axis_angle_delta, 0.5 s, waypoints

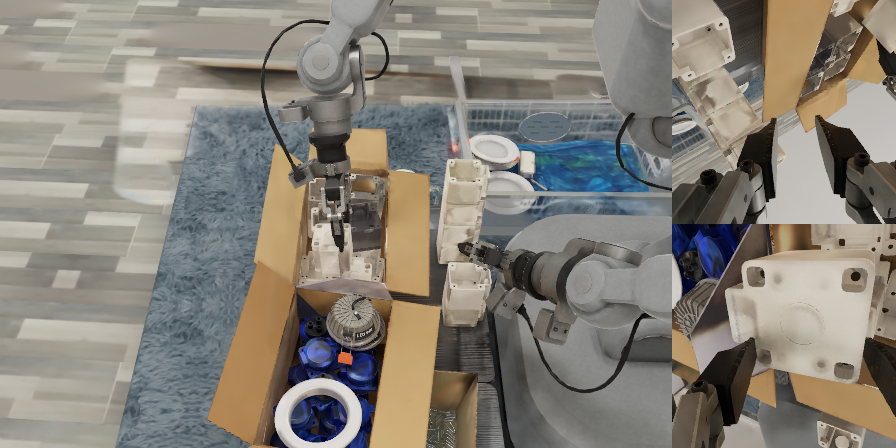R 408 -3 197, -15 45 -88, -7 -89 -45, 67. L 201 42 240, 47 -70 -53, 84 17 52, 25. Camera 352 844 1160, 5 -68 -74, -100 -7 -1

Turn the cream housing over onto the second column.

right position: -8.7 1.5 8.9; rotation: 0.85 0.49 -0.21 33.3; gripper: 4.6
left position: -1.7 4.5 6.5; rotation: -0.61 -0.79 0.00 31.4; gripper: 2.5
